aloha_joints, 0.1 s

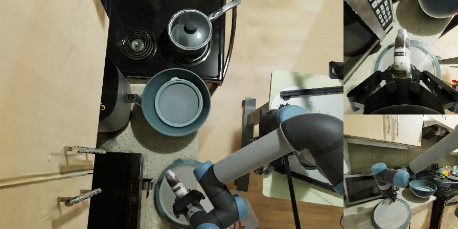R joints -142 -75 113 -131 -114 87, 399 355 94, 29 -29 -91, -76 -65 -3, 48. Camera 459 216 1325, 2 -16 -99, -99 -11 0
[-2.478, -1.302, 1.971, -2.295, -1.985, 1.519, 0.57]

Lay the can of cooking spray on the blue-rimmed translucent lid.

[-2.428, -1.241, 1.956, -2.281, -1.974, 1.574, 0.09]
